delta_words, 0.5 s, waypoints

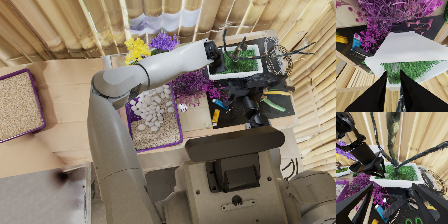R 318 1155 401, -16 34 92, 99 1 17, 90. L 256 1239 498, 42 91 4, -8 0 100, 30. Camera 1365, 2 97 23, 100 -2 0

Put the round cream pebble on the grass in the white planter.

R close 1 L left 82 up 49 away 4 tipnear 1 ccw 6 tipleft 1 open 9
